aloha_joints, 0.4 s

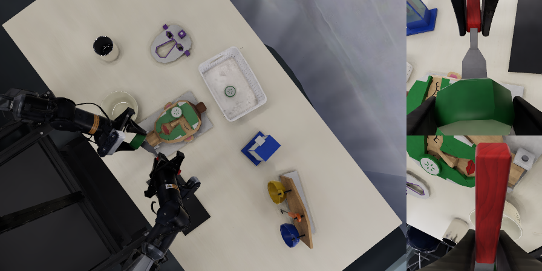R joints 21 79 -48 47 50 64, 236 -79 196, 16 63 -76, -91 -20 -36, 14. L joints -44 74 -42 -29 16 62, 214 9 200, 40 -64 -66, -91 -19 -36, 53. Camera 348 -131 1175, 3 3 -100, 80 -60 0
[-0.774, 1.300, -0.728, -0.512, 0.285, 1.083, 0.53, 0.374, 1.381, -0.842, 0.820, 0.873, 1.111, 0.14]

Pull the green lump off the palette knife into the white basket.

[-0.761, 1.284, -0.715, -0.538, 0.296, 1.119, 0.45, 0.321, 1.384, -0.828, 0.812, 0.883, 1.064, 0.00]
